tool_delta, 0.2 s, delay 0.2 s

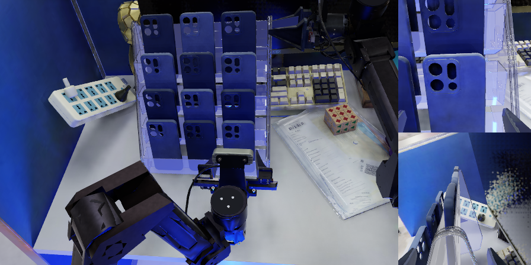R 102 466 694, -99 -4 14, 12 32 94, 63. L 2 643 500, 14 2 99, 99 1 -14, 79. Camera 766, -9 74 66, 99 12 0

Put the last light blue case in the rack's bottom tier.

R520492478500501497502 L521498489501499501499
